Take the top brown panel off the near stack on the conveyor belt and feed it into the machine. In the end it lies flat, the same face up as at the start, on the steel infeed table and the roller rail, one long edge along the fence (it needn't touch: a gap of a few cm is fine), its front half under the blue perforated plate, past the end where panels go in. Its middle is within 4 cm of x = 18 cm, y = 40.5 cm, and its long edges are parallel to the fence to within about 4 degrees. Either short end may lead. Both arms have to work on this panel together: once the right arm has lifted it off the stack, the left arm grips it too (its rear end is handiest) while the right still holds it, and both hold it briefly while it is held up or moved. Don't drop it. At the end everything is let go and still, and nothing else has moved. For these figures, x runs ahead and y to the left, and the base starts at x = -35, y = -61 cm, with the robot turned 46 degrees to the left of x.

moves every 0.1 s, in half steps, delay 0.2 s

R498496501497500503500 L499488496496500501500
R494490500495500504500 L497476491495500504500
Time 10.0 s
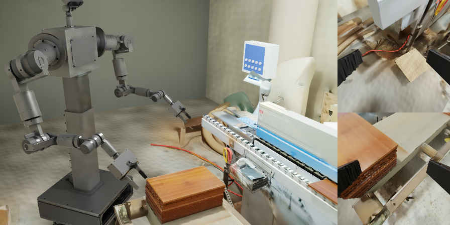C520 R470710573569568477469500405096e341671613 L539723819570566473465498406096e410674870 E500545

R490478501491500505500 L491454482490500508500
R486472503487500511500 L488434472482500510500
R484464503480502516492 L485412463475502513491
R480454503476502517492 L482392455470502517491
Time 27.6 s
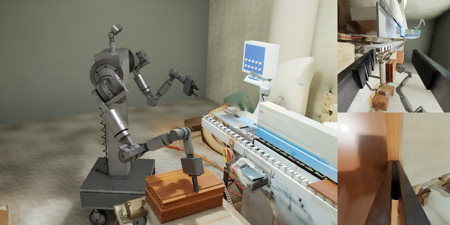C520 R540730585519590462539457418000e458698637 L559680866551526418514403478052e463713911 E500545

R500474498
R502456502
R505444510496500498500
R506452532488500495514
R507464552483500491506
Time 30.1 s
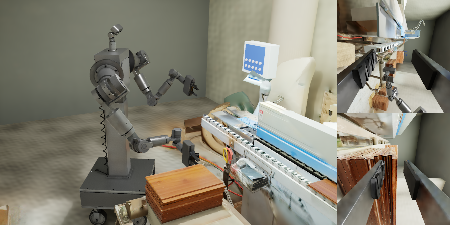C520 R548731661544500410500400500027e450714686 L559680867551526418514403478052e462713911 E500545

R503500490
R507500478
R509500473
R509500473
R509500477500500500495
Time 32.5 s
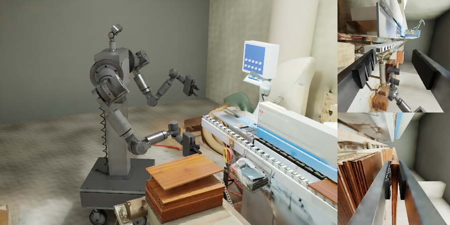C520 R549714666552500415498400499009e446715682 L559680867551526418514403478052e462713911 E500545

R485454625498470502492
R485458627496470504492
R485464627496470504492
R485468627498470502492
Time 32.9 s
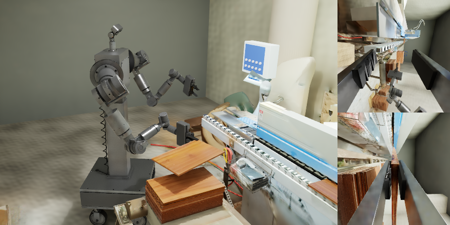C520 R547704693570500429499400499009e441716688 L559680867551526418514403478052e462713911 E500545

R485472629498468502492
R483478629496468502492
R483484629496468502492
R485490631496468502492
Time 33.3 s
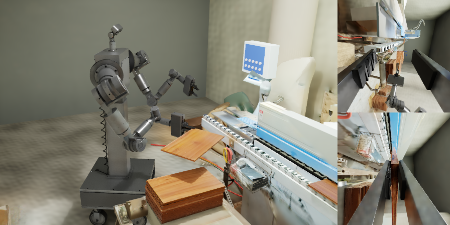C520 R543698722586500448499400498009e437717695 L559680867551526418514403478052e462713911 E500545

R483492629496468502492
R483494631496466502492
R483496631496466500492
R483494629496466500492e492496529
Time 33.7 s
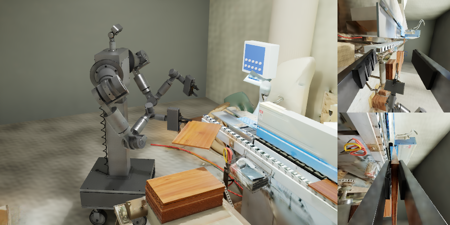C520 R540696752596500472500400498009e435716702 L559680867551526418514403478052e462713911 E500545

R483494631496466500492e494494530
R481496629496468500492
R483494629496466500492
R483494631496466500492
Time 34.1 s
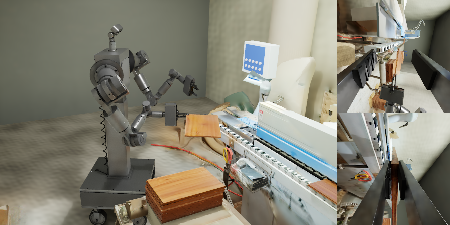C520 R536695781600500499500400498009e435714708 L559680867551526418514403478052e463713911 E500545

R483494629496468498492
R485492619496470498492
R486492607496472500492
R487494585496478498492
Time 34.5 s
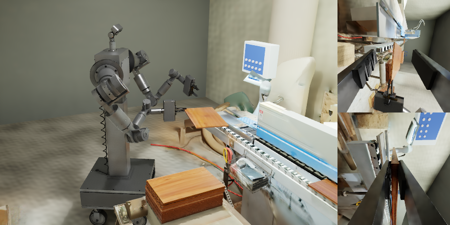C520 R532694810597500524501400498009e439711714 L559680867551526418514403478052e463713911 E500545

R490494567498484496492
R495496546498488498492e497494518
R498498528496492498492e491498511
R499500512
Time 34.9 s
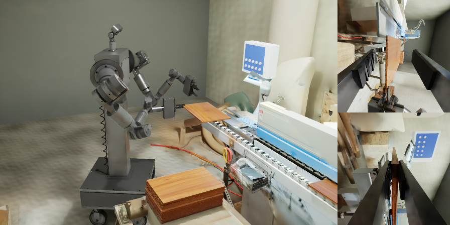C520 R530693826593500538500400498009e441708719 L559680867551526418514403478052e462713911 E500545

hold
hold
hold
L497506490496504498500
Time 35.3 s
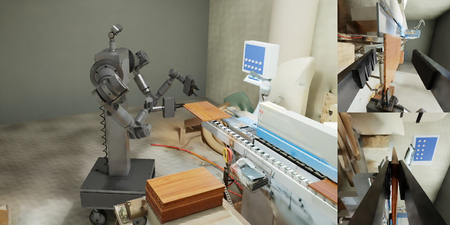C520 R530693827592500539501400498009e441708720 L559680867551526418514403478052e462713911 E500545

L497512480494506496500
L492526462488508493495
L487538445481512489495
L486548435477514491493
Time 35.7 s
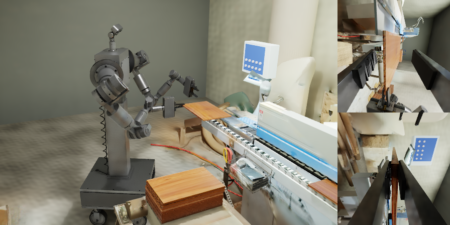C520 R530693827592500539500400500009e441708720 L559683862549519415509402483048e458714908 E500545

L486550431475516489494
L495536440484512493494
L503520450492506498495
L511508451496502498492
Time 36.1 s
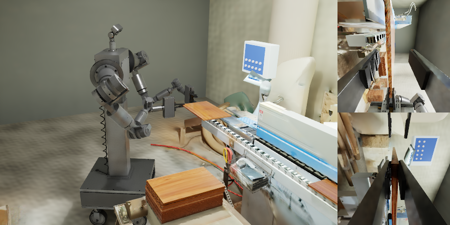C520 R530693827592500539500400500009e441708720 L556692847540502408501400498039e451715902 E500545

L517504451498502498493
L516500459500502500495e512496493
L512498469e508498500
L505502484500500500491
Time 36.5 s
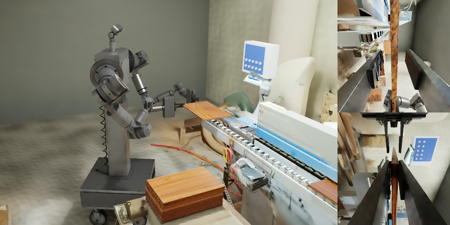C520 R530693827592500539500400500009e441708720 L560693837539500408500400500030e452714898 E500545

L500502496500500500495
L500500500500500500491
L500500500500500500495
L500500500500500500492
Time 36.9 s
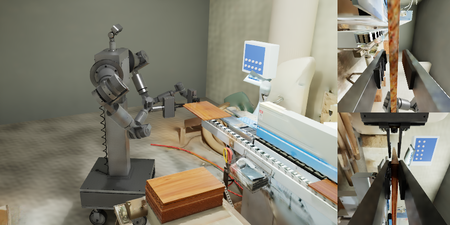C520 R530693827592500539500400500009e441708720 L560693835539500408500400500017e453713898 E500545

L500500500500500500495
L500502500500500500495
L500500500500500500495
L500500500500500500495
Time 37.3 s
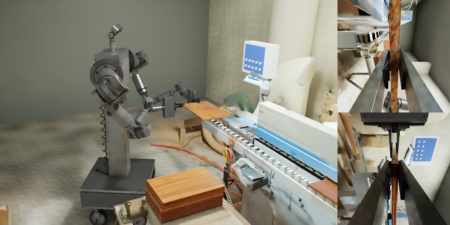C520 R530693827592500539500400500009e441708720 L560693835539500408500400500009e453713898 E500545

L500500500500500500495
L500500500500500500495
L500502500500500500505
hold
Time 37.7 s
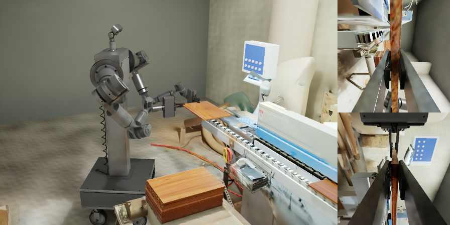C520 R530693827592500539500400500009e441708720 L560693835539500408500400500009e453713898 E500545

hold
hold
R508506504 L510506503
R518512507 L518510507
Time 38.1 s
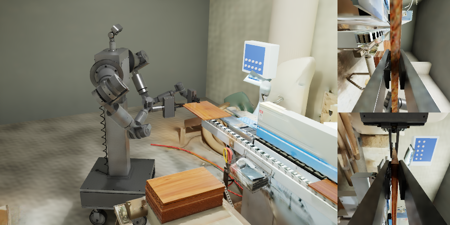C520 R530693827592500539500400500009e442708721 L561693836539500408500400500009e455713899 E500545

R537520514 L535518516
R551528517 L551528521500498500500
R557530519500498500492 L557528521
R559530521 L557528523
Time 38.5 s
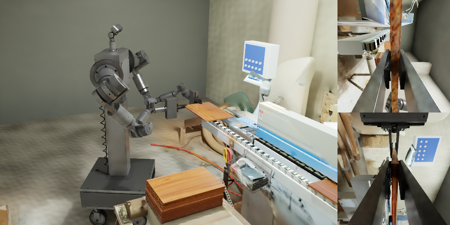C520 R538698830592500539500400500009e445705723 L568698838539500408500400500009e460712901 E500545

R553524515 L553522517
R547518511 L549516511498498500500
R546514505 L546514507
R544512502 L544512504
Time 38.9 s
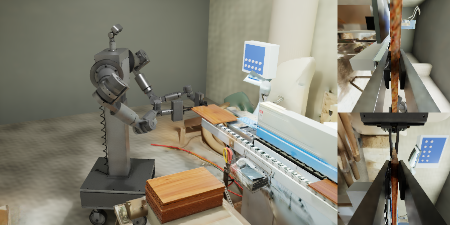C520 R549703834592500540500400500009e452701726 L580703842540500408500400500009e469709904 E500545

R534508494e506494504 L534506496
R525506487e502502496 L525504489
R519508483 L517504483
R513504481 L513502481
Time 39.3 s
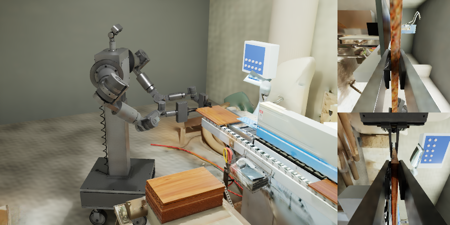C520 R557705833592500540500400500009e455698728 L587706841540500408500400500009e476706905 E500545

R505502488 L505502490500500500525
L500500498500500500525
L500500500500500500506
hold
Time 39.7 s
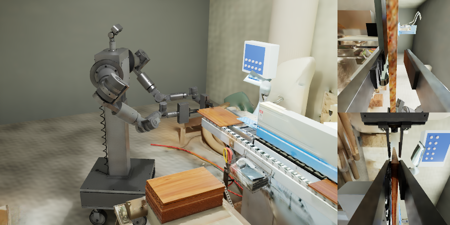C520 R559706830592500540500400499009e456699726 L589705839540499408500400501033e478704904 E500545

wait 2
R506500492 L493502510
R509502483 L487502521
R516502465 L476502535500500500508
R521502451 L467500548500500500508
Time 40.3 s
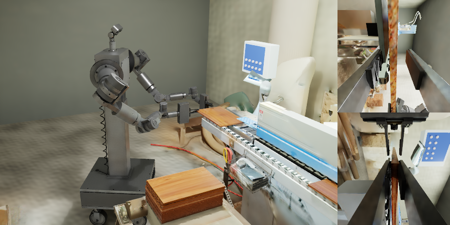C520 R560706828592500540500400500009e456700723 L588705841540499408500400500033e476706905 E500545

R528506436 L465502552500500500507
R532506426 L465504554500500500506
R534506422 L474504541
R534508424 L481502527
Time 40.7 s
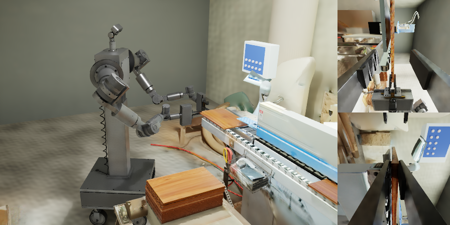C520 R565706815591500540500400500009e458704713 L580705852540499408499400501046e471709909 E500545

R534506424 L491500513
R534504424
R536502424
R534502422
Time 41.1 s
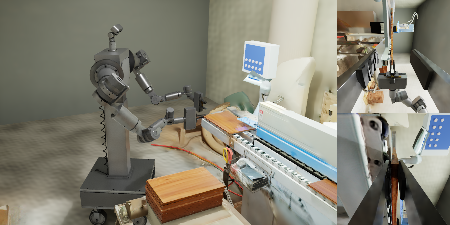C520 R573707799591500540500400499009e461707698 L577705856540499408500400501047e468711912 E500545

R534502422
R534502424
R534500426
R532500430
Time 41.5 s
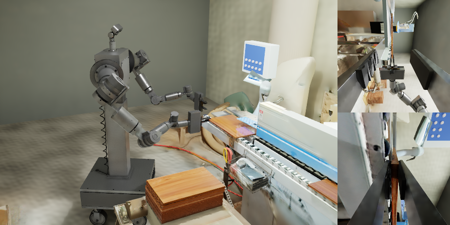C520 R580708782591500540500400499009e464707685 L577705856540499408500400501047e468711912 E500545

R525500445
R520500457
R516502465
R512504469
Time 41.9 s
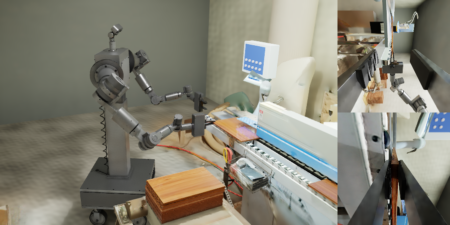C520 R586708769592500540500400500009e466706674 L577705856540499408500400501047e468711912 E500545

R511504475
R509502481
R505502490
hold
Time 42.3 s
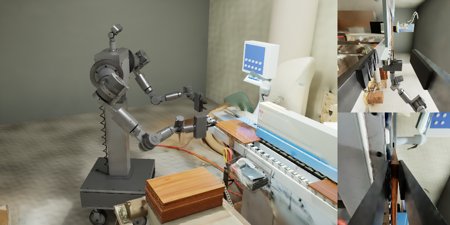C520 R588708765592500540500400500009e467706671 L577705856540499408500400501047e468711912 E500545

hold
hold
R500500500500498500518
R500500500500498500518
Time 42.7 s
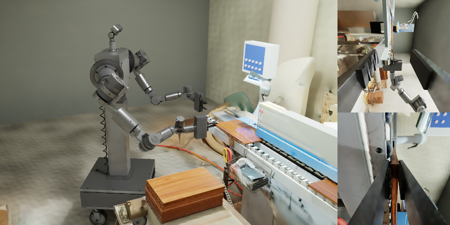C520 R588708764592500540500400500009e467706671 L577705856540499408500400501047e468711912 E500545

R500500500502500502505
hold
hold
hold
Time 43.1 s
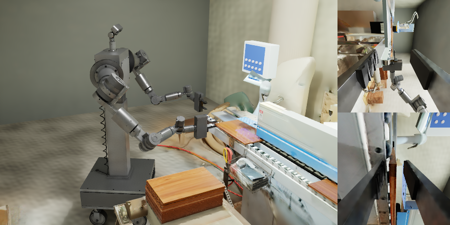C520 R588708764591500541500400500026e467705670 L577705856540499408500400501047e468711912 E500545

R490500495
R479500491
R461500482498500500506
R445496475500500500506
R440492473500500500515
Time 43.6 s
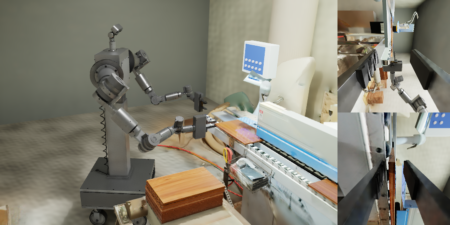C520 R583707762591500541500400500031e464706666 L577705856540499408500400501047e468711912 E500545

R440486473500500500514
R459488480500500500507
R475494487500500500505
R488498495
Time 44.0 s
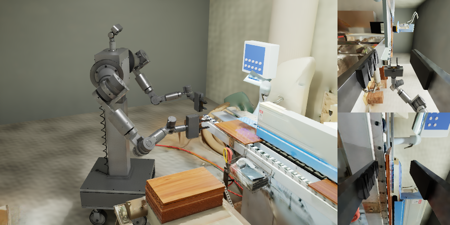C520 R571705757591500541500400500049e459708658 L577705856540499408500400501047e468711912 E500545

R498502498
hold
hold
hold
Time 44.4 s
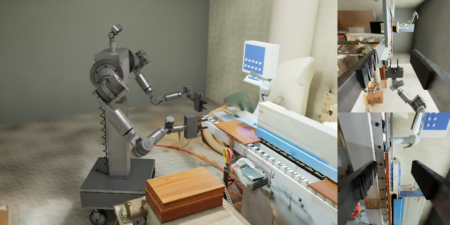C520 R570704756591499541500400500050e457708656 L577705856540499408500400501047e468711912 E500545

hold
hold
hold
hold
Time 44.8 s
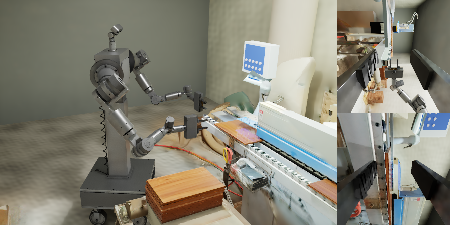C520 R570704756591500541500400500050e457708656 L577705856540499408500400501047e468711912 E500545

hold
hold
hold
hold
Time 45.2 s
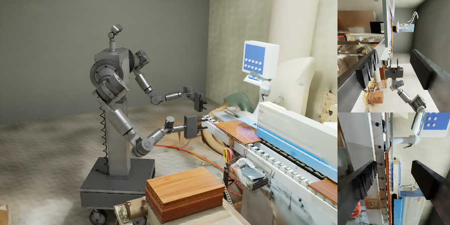C520 R570704756591500541500400500050e457708656 L577705856540499408500400501047e468711912 E500545

hold
hold
hold
hold
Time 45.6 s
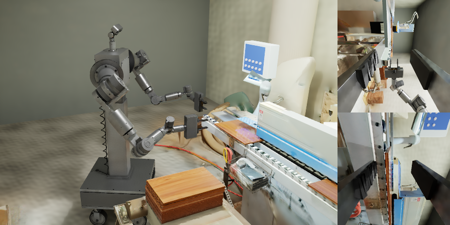C520 R570704756591500541500400500050e457708656 L577705856540499408500400501047e468711912 E500545

done
